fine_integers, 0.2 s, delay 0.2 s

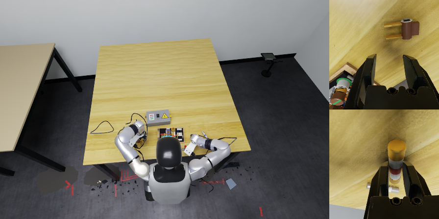R 252 -206 13, 26 -21 -94, 63 77 0, 17. L 272 170 62, 6 -1 -100, 68 74 3, 38. Camera -199 20 1181, 53 -1 -85, -3 -100 -1
25198,-20574,1261,9486,26540,-1644,1673,27183,17001,6184,11210,28761,216,3768

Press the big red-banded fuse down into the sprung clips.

25198,-20574,1261,9486,26540,-1644,411,27523,20826,5841,8521,30051,1422,3796
